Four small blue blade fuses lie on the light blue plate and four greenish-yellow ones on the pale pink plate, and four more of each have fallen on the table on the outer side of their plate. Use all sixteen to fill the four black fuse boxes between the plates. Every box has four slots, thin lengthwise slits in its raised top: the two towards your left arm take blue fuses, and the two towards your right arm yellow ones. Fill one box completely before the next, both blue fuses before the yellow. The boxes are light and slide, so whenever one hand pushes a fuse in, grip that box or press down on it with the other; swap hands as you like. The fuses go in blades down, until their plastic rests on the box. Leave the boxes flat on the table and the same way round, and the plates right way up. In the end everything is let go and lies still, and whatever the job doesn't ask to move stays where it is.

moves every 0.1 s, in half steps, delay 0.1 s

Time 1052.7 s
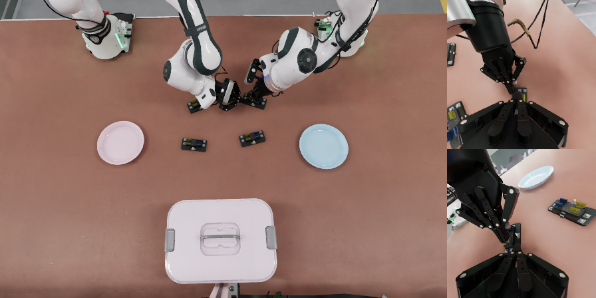C570 R519757396576565504469542415000e433626463 L522750399459588523535492593003e614605423

R499504504 L500520500
R499504506 L500520500
R499504506 L498520500
R499504506 L498520502
R499504504 L498520502
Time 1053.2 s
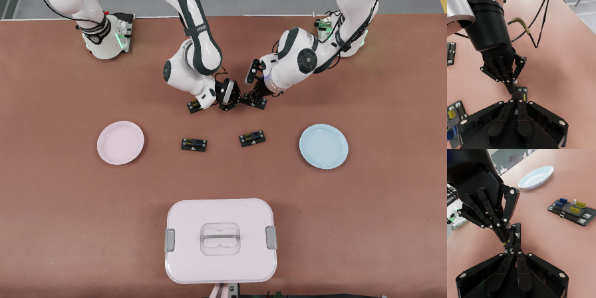C570 R519757396576565504469542415000e433626463 L522750399459588523535492593003e614605422

R499504504 L496516501
R499504506 L496514499
R499504506 L495512497
R499504506 L493512495
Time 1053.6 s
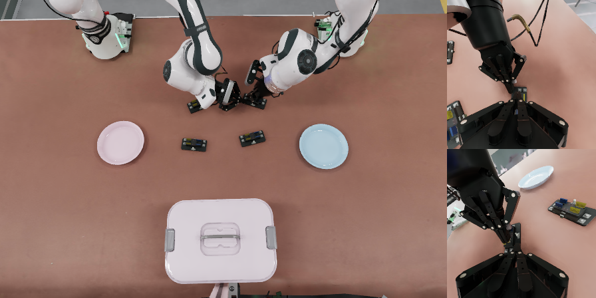C570 R519757396576565504469542415000e433626463 L523751399459588523535492593003e614606422

R499504506 L490510494
R499502504 L493510497
R499504506 L496510499
R499504506 L496510501
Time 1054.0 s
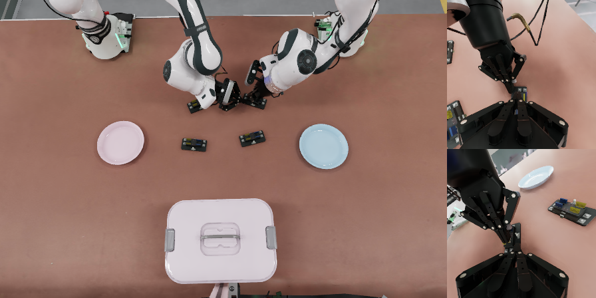C570 R519757396576565504469542415000e433626463 L523752399459588523535492593003e613606421

R499504506 L498512502
R499504506 L496514501
R499504504 L496516501
R499504504 L496518499
R499504506 L496518499
R499504506 L496518499
R499504506 L496518499
R499504506 L496518499
R499504506 L496518499
R499502506 L496518499
R499504506 L496518499
R499502506 L496518499
R499502504 L496518499
R499502504 L496518499
R499504506 L496516499
R499502506 L496516499
R499502504 L496516499
R499502506 L496516501
R499502506 L498504500
R499502504 L502490502
R499502506 L502484502
R499502504 L502480502
R499502504 L500478502
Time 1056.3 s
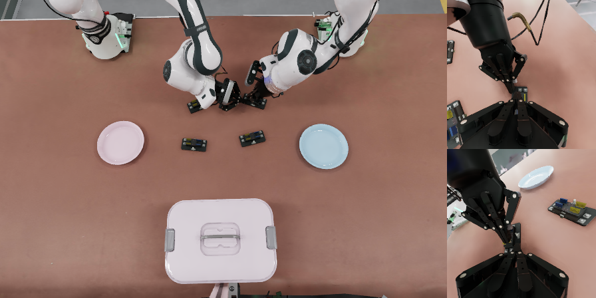C570 R519757396576565504469542415000e433626463 L523752399459588522534492594003e613606421

R499502504 L500474502
R499504504 L500478502
R499502504 L500480502
R499502504 L502484500
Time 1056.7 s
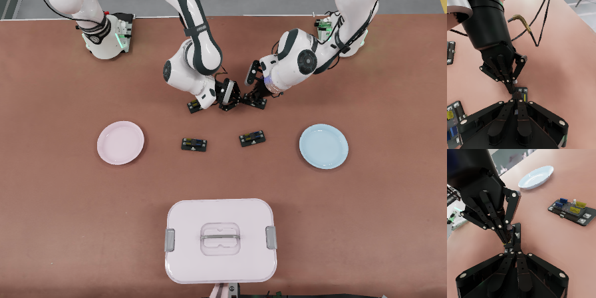C570 R519757396576565504469542415000e433626463 L522751399458588523534492594003e614606421

R499502504 L502486500
R499502504 L502486500
R499504504 L502486500
R499502504 L502486500
R499502504 L502486500
R499502504 L502486500
R499502504 L502486498
R499504504 L502488500
R499502504 L502492500
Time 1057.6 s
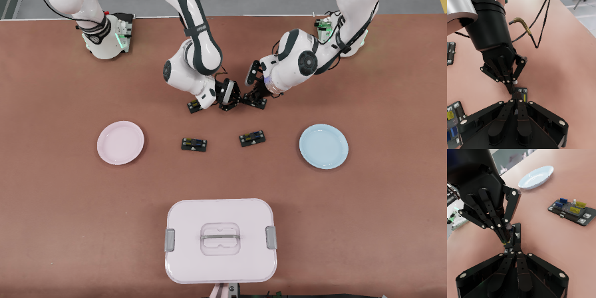C570 R519757396576565504469542415000e433626463 L522750399458587524535491593003e614606421

R499502504 L502496502
R499502504
R499502504
R499502504
R499502504
R499502504
R499502504
R499502504
R499502504
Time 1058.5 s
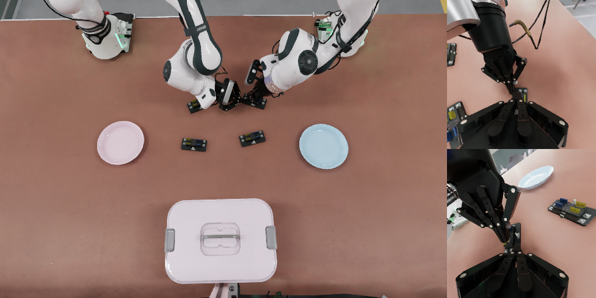C570 R519757396576565504469542415000e433626463 L522750399458587524535491593003e615605422

R499502504 L502500502
R499502504 L502502502
R499502504 L503502503
R499504504 L505506503
R499504506 L505508503
R499504506 L505510503
R499504506 L502512502
R499504504 L502512502
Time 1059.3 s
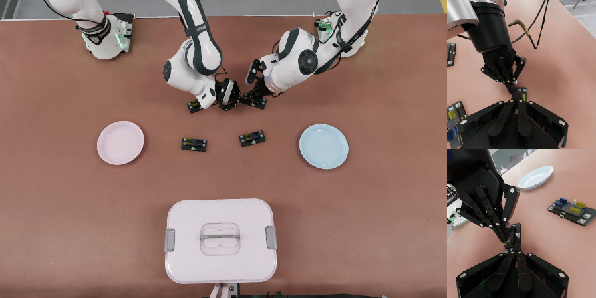C570 R519757396576565504469542415000e433626463 L522750399458588524535491593003e615605422

R499504504 L502514500
R499504504 L502514500
R499504504 L500514498
R499504504 L500516498
R499504504 L500516498
R499504504 L499518496
R499504504 L499518496
R499504504 L499518496
R499504504 L497520497
R499504504 L497520497
R499504504 L496520499
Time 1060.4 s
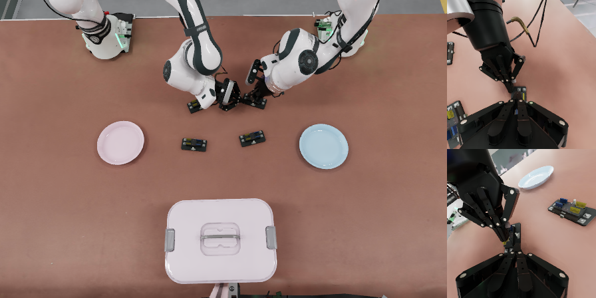C570 R519757396576565504469542415000e433626463 L523750399459588524536491593003e615605422

R499504504 L494518499
R499504504 L492516500
R499504504 L491516496
R499504504 L490516494
R499504504 L488516492
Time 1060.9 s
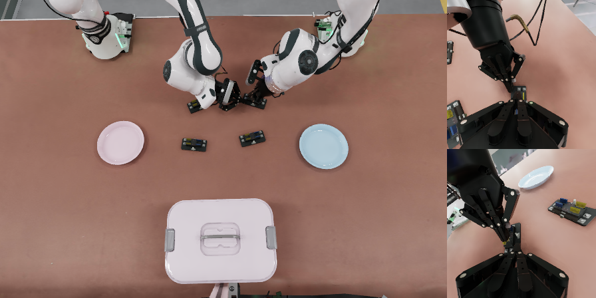C570 R519757396576565504469542415000e433626463 L523751399459588524536491593003e614605422

R499504504 L486514493
R499504504 L487514497
R499504504 L489514498
R499504504 L492514500
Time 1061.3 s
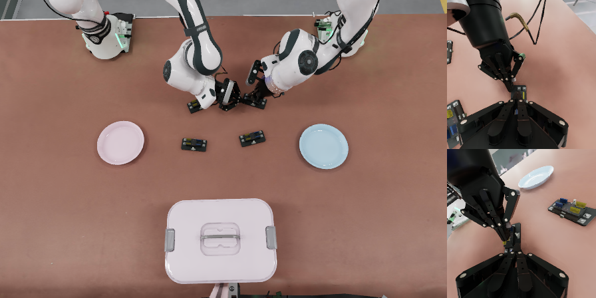C570 R519757396576565504469542415000e433626463 L524751399460588524536491593003e614606422

R499504504 L492514502
R499504504 L492518502
R499504504 L492520500
R499504504 L489520498
R499504504 L489520496
R499504504 L489518496
R499504504 L489518496
R499504504 L489518496
R499504504 L489518496
R499504504 L489518498
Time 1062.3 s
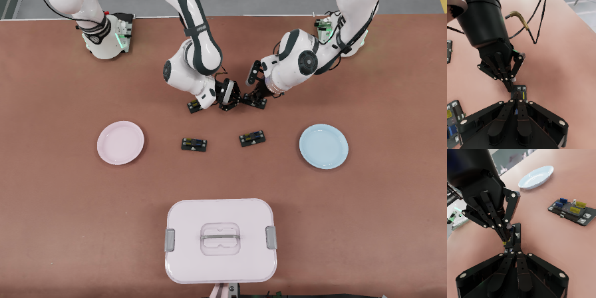C570 R519757396576565504469542415000e433626463 L524752399459588523536492593003e614606421

R499504504 L491518498
R499504504 L492518500
R499504504 L494518499
R499504504 L494518499
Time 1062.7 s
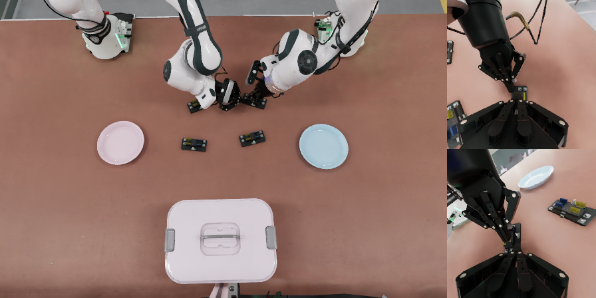C570 R519757396576565504469542415000e433626463 L523752399459588523536493593003e614606421

R499504504 L494518501
R499504504 L494518501
R499504504 L496516501
R499504504 L496516501
R499504504 L496516501
R499504504 L496516501
R499504504 L496516501
R499504504 L496516501
R499504504 L496516501
R499504504 L498502502
R499504504 L501488504
R499504504 L500484502
R499504504 L498480502
R499504504 L499476504
R499504504 L497474505
R499504504 L497476503
R499504504 L497480503
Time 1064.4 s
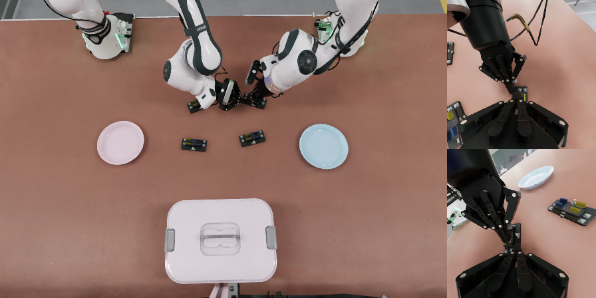C570 R519757396576565504469542415000e433626463 L522752399458588523536493593003e614606421

R499504504 L496484501
R499504504 L494486501
R499504504 L494486501
R499504504 L494486501
R499504504 L494486501
R499504504 L494486501
R499504504 L496486501
R499504504 L498488500
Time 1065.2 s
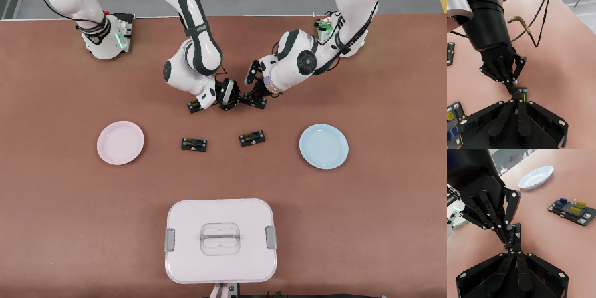C570 R519757396576565504469542415000e433626463 L522751399458588524535492593003e614606421

R499504504 L502490502
R499504504 L504492501
R499504504 L506494501
R499504504 L506494501
R499504504 L506494501
R499504504 L506494501
R499504504 L506494501
R499504504 L506494501
R499504504 L506494501
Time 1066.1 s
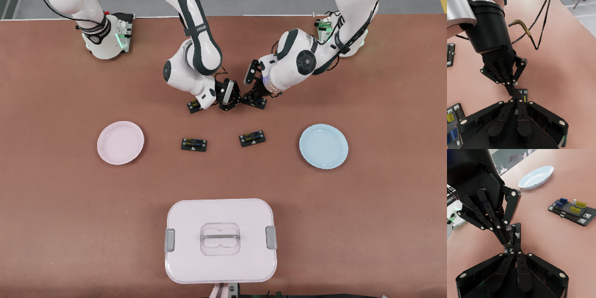C570 R519757396576565504469542415000e433626463 L521750399458588524535491593003e614606421

R499504504 L506496501
R499504504 L506500501
R499504504 L507502503
R499504504 L507504503
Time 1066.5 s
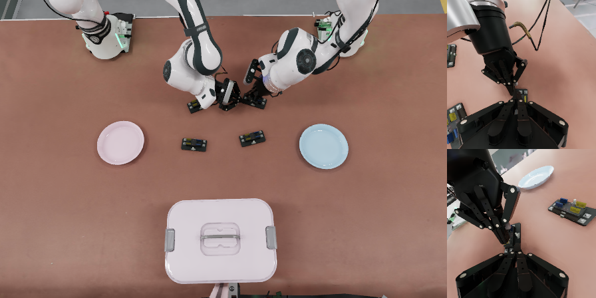C570 R519757396576565504469542415000e433626463 L521749399458588524535492593003e614605422

R499504504 L505504503
R499504504 L507504503
R499504504 L507504503
R499504504 L507504503
R499504504 L507504503
R499504504 L507504503
R499504504 L505504503
R499504504 L503502503
R499504504
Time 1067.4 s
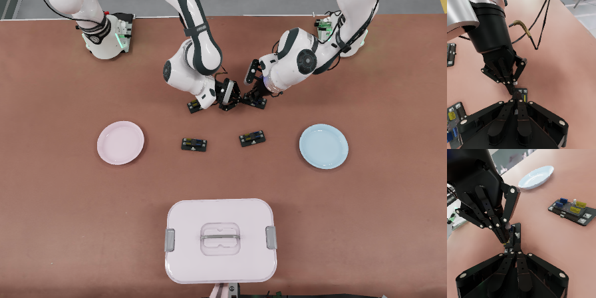C570 R519757396576565504469542415000e433626463 L522750399459588524535491593003e614605422

R499504504
R499504504
R499504504
R499504504
R499504504
R499504504
R499504504
R499504504
R499504504
R499504504
R499504504
R499504504
R499504504
R499504504
R499504504
R499504504
R499504504
R499504504
R499504504 L500504500
R499504504 L500506502
R499504506 L500508502
R499504504 L500510502
R499504504 L498510500
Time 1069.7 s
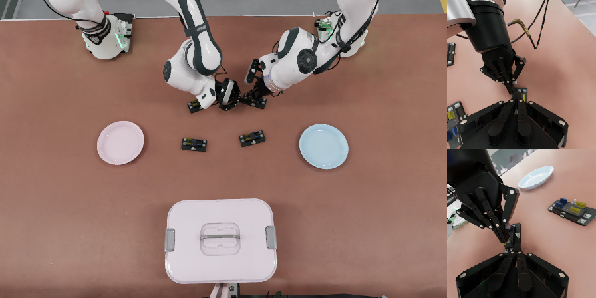C570 R519757396576565504469542415000e433626463 L522750399459588523535492593003e614605422

R499504504 L496510501
R499504504 L496510499
R499504504 L496512499
R499504504 L496512501
R499504504 L496514501
R499504504 L494514501
R499504504 L494516499
R499504504 L494516499
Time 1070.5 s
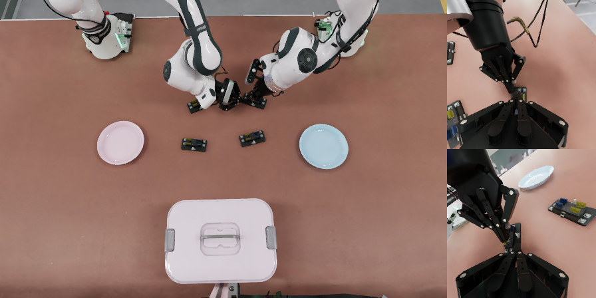C570 R519757396576565504469542415000e433626463 L523750399459588523534492594003e614605422

R499504504 L494516499
R499504504 L494518499
R499504504 L492518500
R499504504 L492516500
R499504504 L492514500
R499504504 L489512498
R499504504 L489512496
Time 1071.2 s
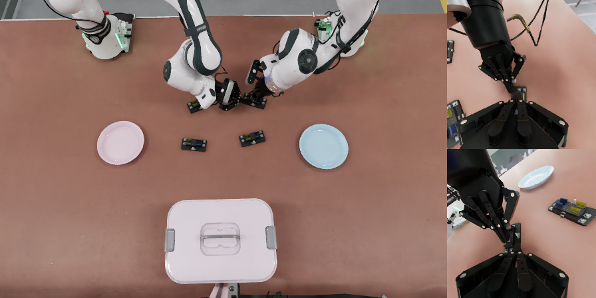C570 R519757396576564504469542415000e433626463 L523751400459588523534491594003e614606421

R499504504 L487512495
R499504504 L486512493
R499504504 L487512497
R499504504 L489510498
R499504504 L490510500
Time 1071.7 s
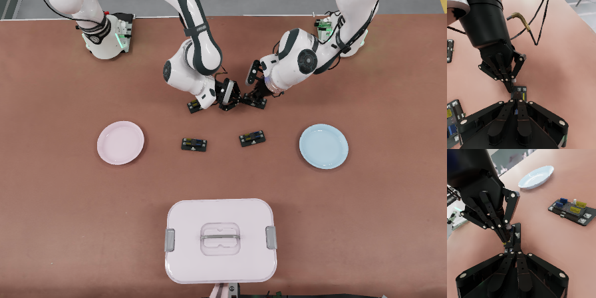C570 R519757396576564504469542415000e433626463 L523752400459588523534492594003e614606421

R499504504 L492512502
R499504504 L492514502
R499504504 L490516500
R499504504 L490518500
R499504504 L489518498
R499504504 L489518498
R499504504 L489518498
R499504504 L489518498
R499504504 L489518498
R499504504 L489518498
R499504504 L490518500
R499504504 L490518500
R499504504 L490518500
R499504504 L492518500
R499504504 L492518500
R499504504 L492518500
R499504504 L492518500
R499504504 L492518500
R499504504 L498504500
R499504504 L504488501
R499504504 L504482501
R499504504 L502478500
R500500502 L500474502
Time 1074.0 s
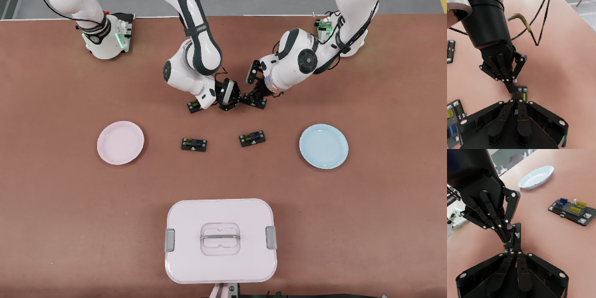C570 R519757396576564504469542415000e433626463 L523751399458588522533492594003e614606421

R502496500 L500470502
R502488500 L500466502
R502480500 L502464502
R493470504 L502462500
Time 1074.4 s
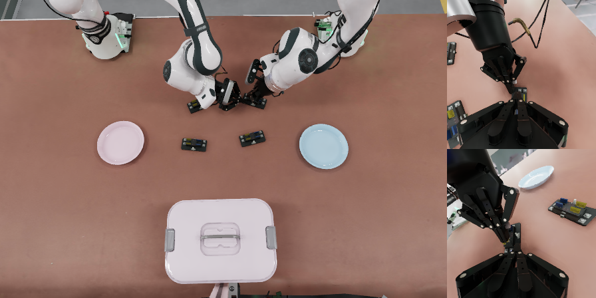C570 R519757396576564504469542415000e433626463 L522750399458588523534492594003e615605422

R481458508 L504460501
R470444511 L504460501
R462430515 L504462501
R465420508 L506462501
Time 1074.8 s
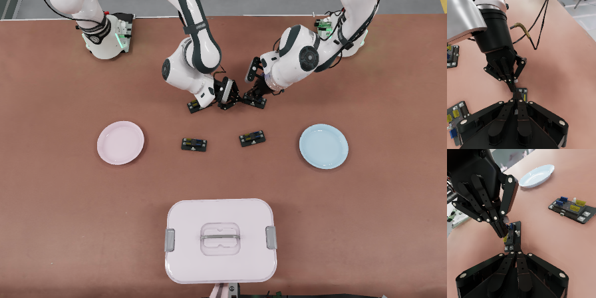C570 R515757398575566505469541414000e432624465 L522746399458588523535492594003e616603425

R473410498503502495500 L507464503
R462404484503504493500 L497462505
R447404475503504493500 L489458507
R429410469502504500500 L472460512504496499497
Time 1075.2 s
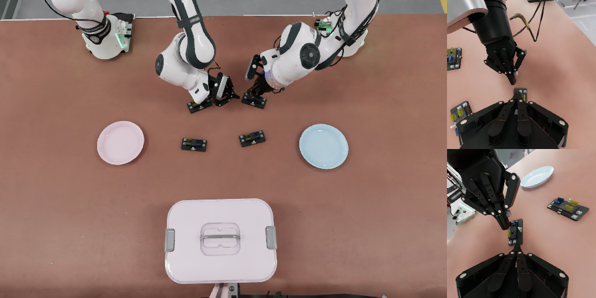C570 R511752398574567505469541414000e428620466 L522744399458588523535492593003e616602427

R419414469503502503500 L456462514506492499497
R424420474503502503500 L450466513508490498497
R423424474503504505500 L436472518508488498497
R421430475503506505500 L426476519508488498497
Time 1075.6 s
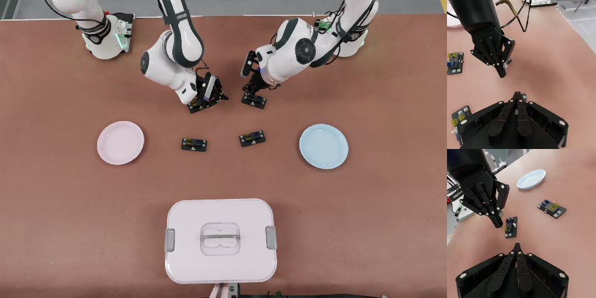C570 R497746393571570505468538413000e421612465 L515740401457587523532491594003e614601429

R418434471504506507500 L418482518508488498497
R415436470504508507500 L409488516506488501497
R413438468504508507500 L403496514506488501497
R415440468502508508500 L401502514506488501497
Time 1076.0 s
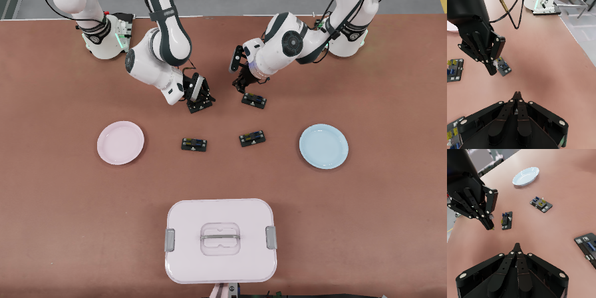C570 R484742389566575505466536413000e415607463 L504737405456587522526489596003e609602429

R413442468502508508500 L396510513508490500497
R415444468502508508500 L394514513508490500497
R415446468504508507500 L394514511508490500497
R415450468504506507500 L394518511508488500497
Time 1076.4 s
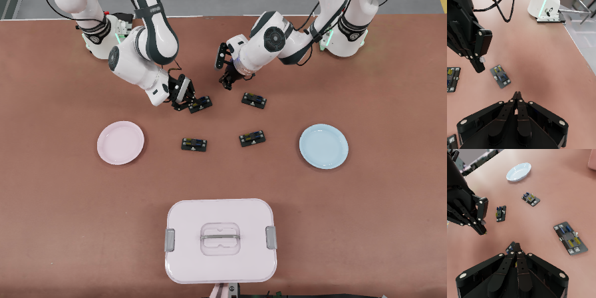C570 R471739385560580504463532413000e408602462 L493737409455586522521486597003e603605427

R414452466503508505500 L396520511506488501497
R416454465501508506500 L395520509506488501497
R417456467501508506500 L398524511506488501497
R419458469501508506500 L397528509506488501497
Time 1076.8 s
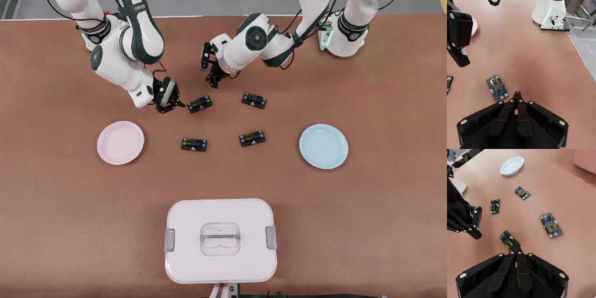C570 R455736379553585504461528413000e398598459 L478739413453585522515483597003e594611425

R421462468503508503500 L401530508506488501497
R423466468503508503500 L409534506506490499497
R424470470504508501500 L417536504506490499497
R421478468503508505500 L424536501506488499497
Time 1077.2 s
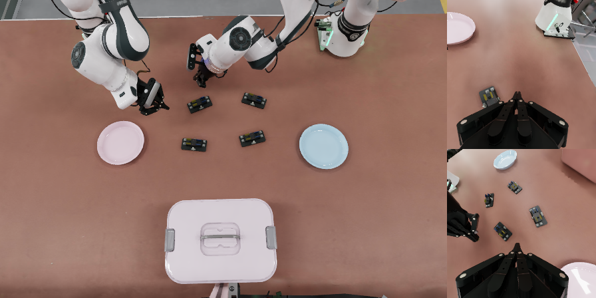C570 R443732376549587503459526413000e388594457 L467743415452585522511480597003e586617425

R414482464500506510500 L438538498506488501497
R407484459497504515500 L450538495504488501497
R403484458496504519500 L459538493504488499497
R407484461497502521500 L469532491504490499497
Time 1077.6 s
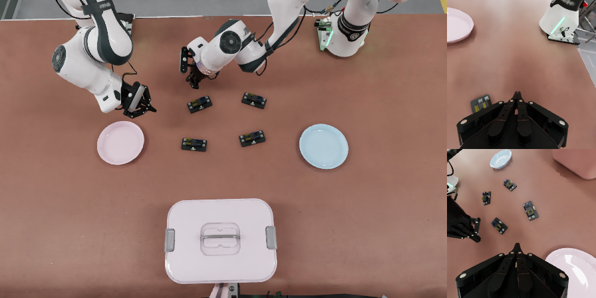C570 R432730372547588504457527414000e386594458 L460747417450584522505477597003e580622424

R414484464497504521500 L475524491504492499497
R425484466496504519500 L479518490502494500497
R440484468497506515500 L484512491
R446484471499508515500 L486508491
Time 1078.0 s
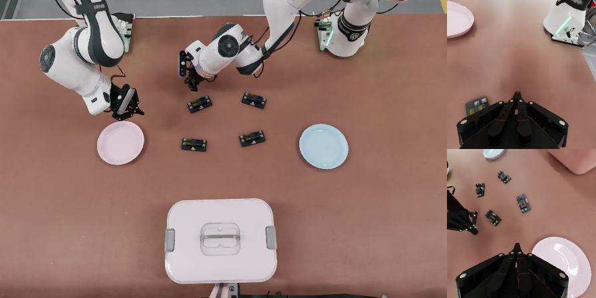C570 R421730369540592504457522413000e388594459 L458751417450584522502476597003e578626423

R453486474499508515500 L488506492
R457484473499508515500 L488504492
R461484474499508513500 L488504492
R463482473499508513500 L488504492
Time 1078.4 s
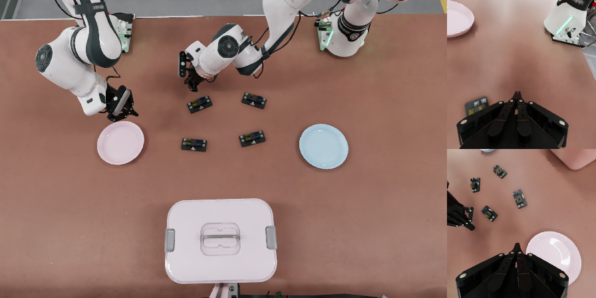C570 R416730368536593503456520413000e389594460 L457751417449583522502476597003e577626423

R470482474498508511500 L488504492
R470482474499508515500 L490504494
R470482474498506517500 L493504495
R472482474498506517500 L498504498
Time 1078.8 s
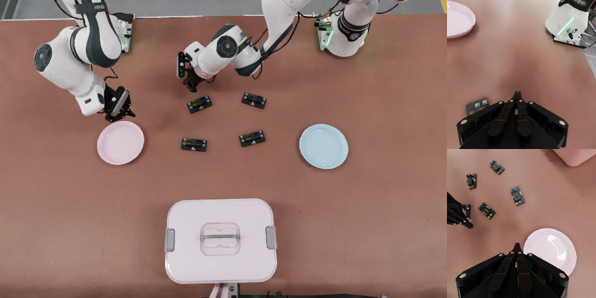C570 R413729367532595503455518413000e390594461 L456752416449584521501476597003e577627423

R478484476497508513500
R483486477498508511500
R485486479498508509500
R485486479499508506500
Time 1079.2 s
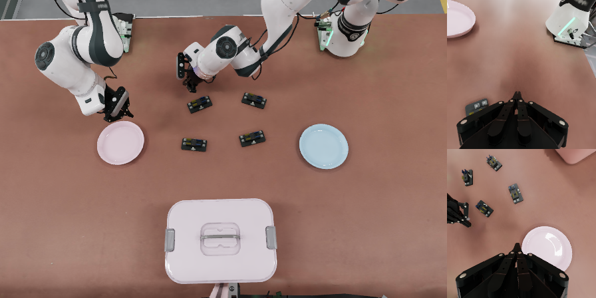C570 R413729367529596503454516412000e391595462 L456752416449584521501476597003e577627423

R485486479499508504500
R485486479499506504500
R487486478499506504500
R487486478499506504500
